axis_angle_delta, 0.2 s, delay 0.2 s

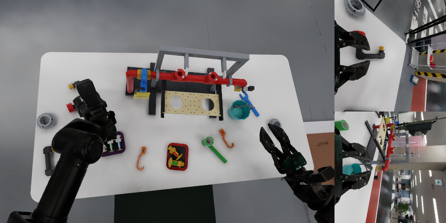R 403 -292 181, 92 38 -10, 38 -93 0, 28. L 583 367 47, 61 38 -69, 42 -90 -12, 32. Camera 306 191 850, 24 -17 -95, -7 -98 16

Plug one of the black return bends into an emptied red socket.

right position: 0.1 -0.1 0.0; rotation: -0.91 -0.36 -0.20 0.1; gripper: 2.9
left position: 1.6 0.8 -2.5; rotation: 0.09 0.99 0.12 0.1; gripper: 3.3
